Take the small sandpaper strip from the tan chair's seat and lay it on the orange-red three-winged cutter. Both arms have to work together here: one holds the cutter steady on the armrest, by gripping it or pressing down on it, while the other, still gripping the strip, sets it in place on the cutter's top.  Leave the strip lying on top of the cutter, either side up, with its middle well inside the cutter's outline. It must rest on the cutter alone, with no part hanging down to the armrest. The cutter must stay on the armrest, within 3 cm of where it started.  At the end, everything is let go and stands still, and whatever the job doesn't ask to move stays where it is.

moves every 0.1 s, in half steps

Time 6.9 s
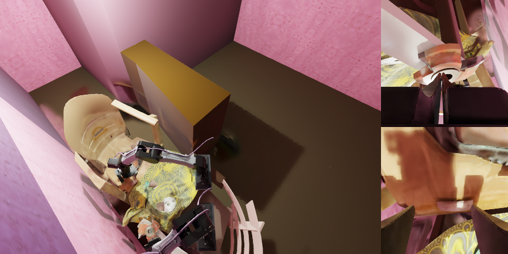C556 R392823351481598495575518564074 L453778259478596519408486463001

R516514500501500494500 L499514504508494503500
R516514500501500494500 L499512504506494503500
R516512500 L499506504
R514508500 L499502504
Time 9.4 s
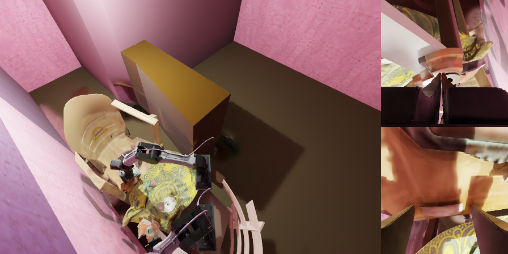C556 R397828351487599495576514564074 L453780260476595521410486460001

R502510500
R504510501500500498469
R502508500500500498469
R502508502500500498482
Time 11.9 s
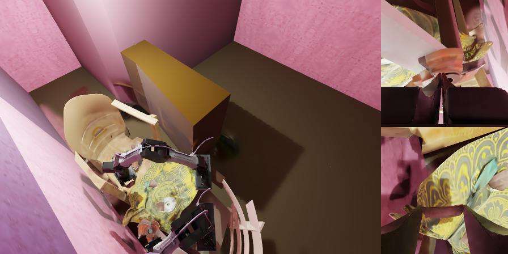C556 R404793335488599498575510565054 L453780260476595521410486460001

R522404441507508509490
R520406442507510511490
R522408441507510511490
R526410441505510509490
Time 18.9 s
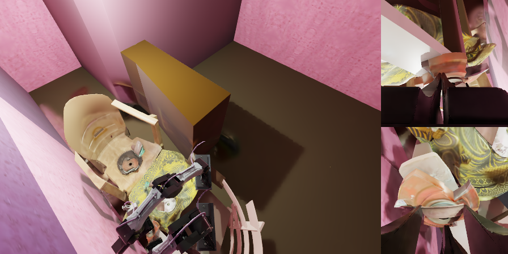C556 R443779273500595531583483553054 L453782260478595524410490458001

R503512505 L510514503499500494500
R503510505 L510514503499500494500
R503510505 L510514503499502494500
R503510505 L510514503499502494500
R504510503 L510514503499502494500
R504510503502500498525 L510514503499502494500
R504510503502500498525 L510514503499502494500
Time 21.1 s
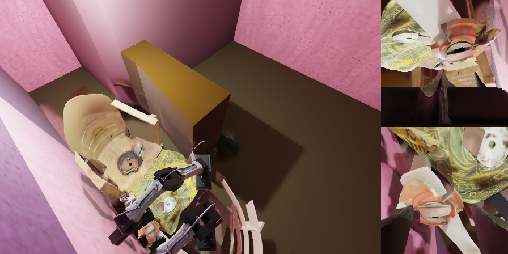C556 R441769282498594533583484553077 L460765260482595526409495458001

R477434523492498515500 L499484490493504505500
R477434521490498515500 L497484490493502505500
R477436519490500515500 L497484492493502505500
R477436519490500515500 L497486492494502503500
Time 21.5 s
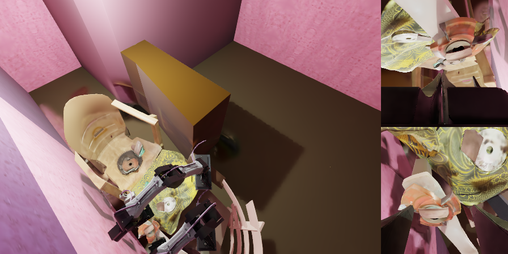C556 R440767285496595532583485553077 L460764260481595525409493459001

R477436517490500515500 L499490494
R480440515492500515500 L501496496
R482444512492500515500
R483446508492500513500
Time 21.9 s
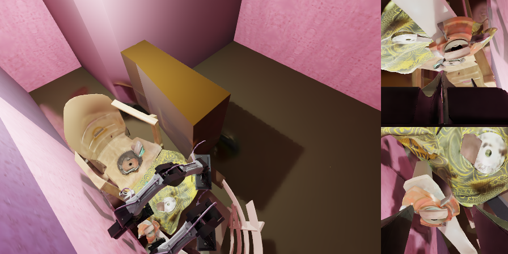C556 R440766286495595532584486553077 L460763259481595524409492459001

R485448506492500513500
R483448504490500513500
R483448504490500513500
R485452504492500511500
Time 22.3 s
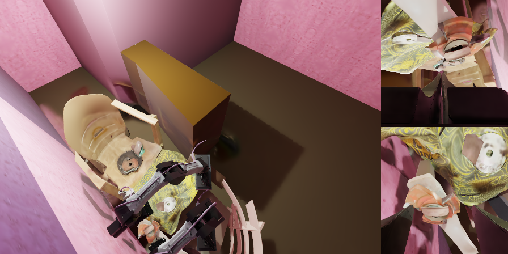C556 R439762287492595530584490553077 L460763259481595524409492459001

R492468503495500507500
R496486499
hold
hold
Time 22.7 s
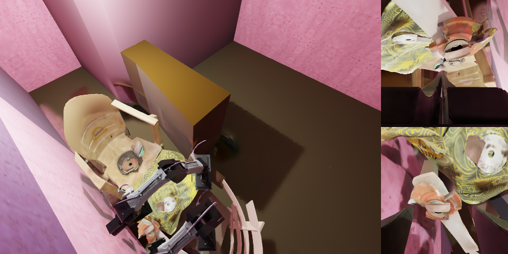C556 R438759287490595529584493554077 L460763259481595524409492459001

hold
hold
hold
hold
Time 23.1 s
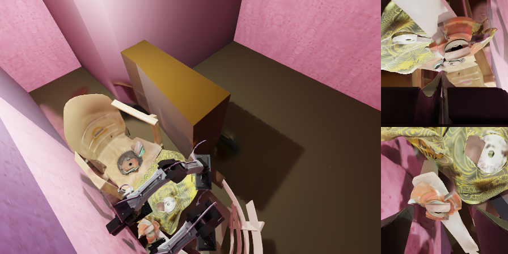C556 R438759287490595529584493554077 L460763259481595524409492459001

hold
hold
hold
hold
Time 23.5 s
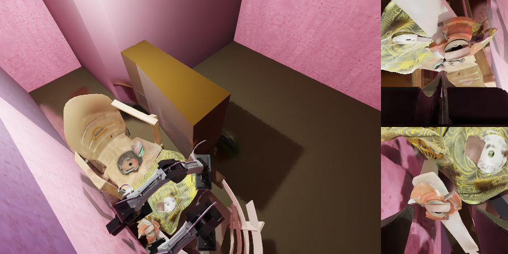C556 R438759287490595529584493554077 L460763259481595524409492459001

hold
hold
hold
hold
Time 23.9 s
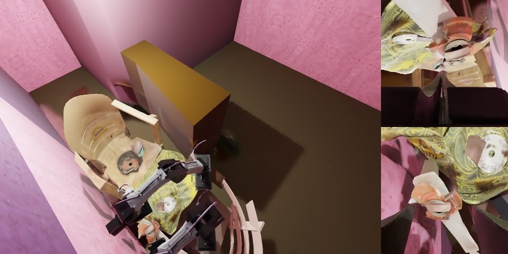C556 R438759287490595528584493554077 L460763259481595524409492459001

done
